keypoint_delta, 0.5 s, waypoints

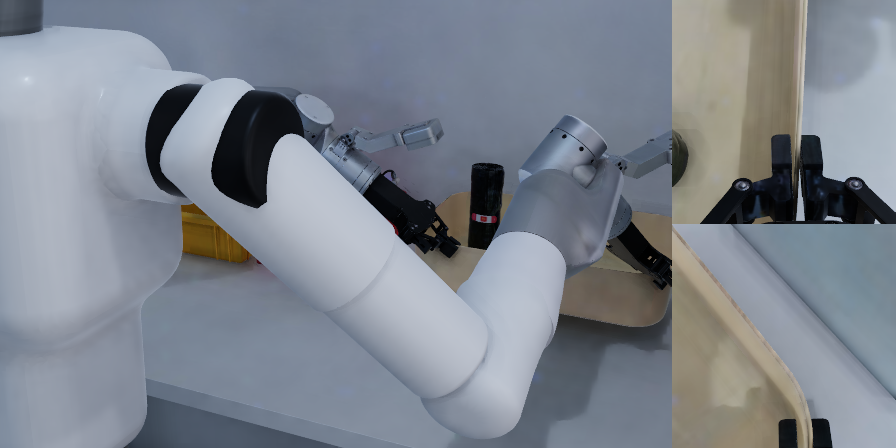R 400 481 1055, 61 70 36, 46 5 -89, 6. L 151 480 1154, 79 56 -26, -37 9 -92, 4. Camera 588, 0 36 93, 100 0 0

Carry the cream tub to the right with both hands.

R500529498502500495496499507 L499531497501501507497502499
